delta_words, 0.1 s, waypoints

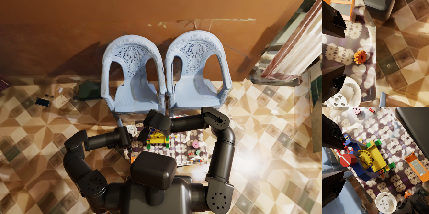R -42 1068 357, 7 99 13, -87 -1 50, 46. L -257 1315 294, -5 100 4, -31 -6 95, 58. Camera 1405, -1 90 43, 100 1 0

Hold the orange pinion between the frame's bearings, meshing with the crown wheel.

R right 0 tipaway 0 close 1 L left 19 down 21 away 3 tipaway 7 cw 17 tipleft 4 open 5
